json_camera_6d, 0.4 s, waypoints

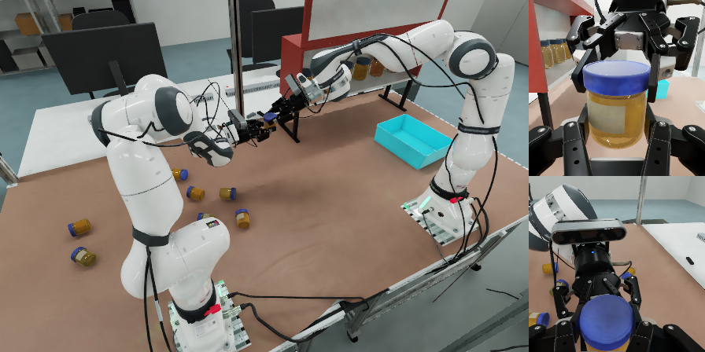R 17 -238 1146, -86 47 20, -22 -69 69, 56. L 28 -214 1174, 89 -31 34, 46 61 -65, 53. Camera 950, 1 -73 -69
{"right": {"position": [0.017, -0.238, 1.146], "rotation": [-0.461, -0.548, -0.698, -0.221, -0.691, 0.688], "gripper": 0.056}, "left": {"position": [0.028, -0.214, 1.174], "rotation": [0.006, -0.728, -0.685, 0.455, 0.612, -0.646], "gripper": 0.053}}

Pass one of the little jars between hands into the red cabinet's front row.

{"right": {"position": [0.018, -0.238, 1.146], "rotation": [-0.462, -0.549, -0.697, -0.221, -0.690, 0.689], "gripper": 0.016}, "left": {"position": [0.028, -0.214, 1.174], "rotation": [0.006, -0.728, -0.686, 0.456, 0.612, -0.646], "gripper": 0.088}}
